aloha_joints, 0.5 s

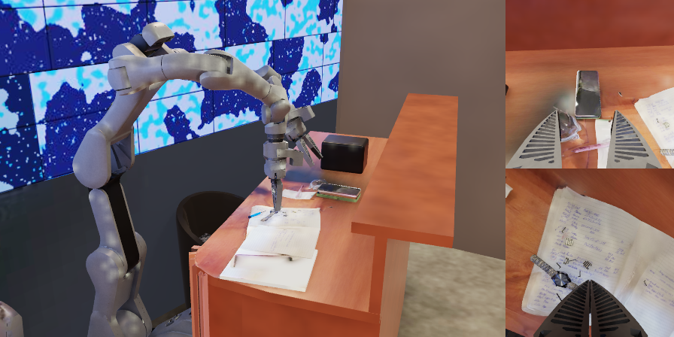R joints 53 1 -129 -74 163 -49 -46, 462 5 50, 7 -12 -99, 54 -83 14, 0. L joints 51 73 -2 -124 -117 53 51, 524 310 137, 58 -6 -81, -8 -100 1, 95. Camera 966 -1674 837, -31 89 -34, 94 33 0
[0.884, 1.276, -0.028, -2.165, -2.045, 0.933, 0.899, 0.79, 0.927, 0.009, -2.247, -1.297, 2.853, -0.847, -0.810, 0.00]

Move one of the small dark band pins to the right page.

[0.884, 1.276, -0.028, -2.165, -2.045, 0.933, 0.899, 0.80, 0.931, 0.025, -2.236, -1.311, 2.875, -0.830, -0.825, 0.09]
